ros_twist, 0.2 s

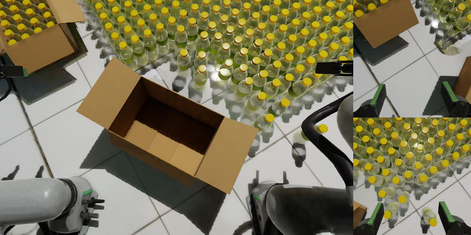R 354 -442 388, 48 -1 -88, -1 -100 0, 90. L 343 445 370, 44 -2 -90, 3 -100 4, 90. Camera 57 -47 925, 28 3 -96, 2 -100 -3

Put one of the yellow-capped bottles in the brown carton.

right_twist: {linear: {x: 0.016, y: 0.039, z: -0.017}, angular: {x: 0.00, y: 0.00, z: 0.00}}
right_gripper: {position: 0.051}
left_twist: {linear: {x: 0.000, y: 0.000, z: 0.000}, angular: {x: 0.00, y: 0.00, z: 0.00}}
left_gripper: {position: 0.090}
